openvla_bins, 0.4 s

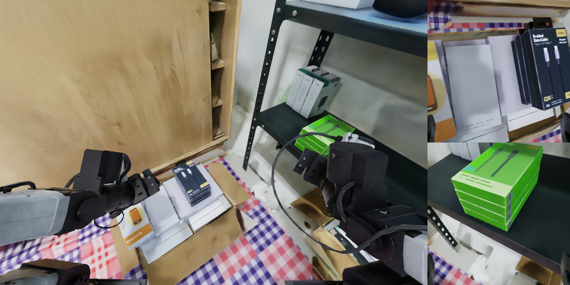R 293 53 454, 39 -29 88, 88 38 -26, 98. L -212 144 515, 10 17 98, 86 -52 0, 97. Camera 863, 0 -70 -72

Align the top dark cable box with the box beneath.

134 129 111 140 126 114 255 128 128 128 128 128 128 255
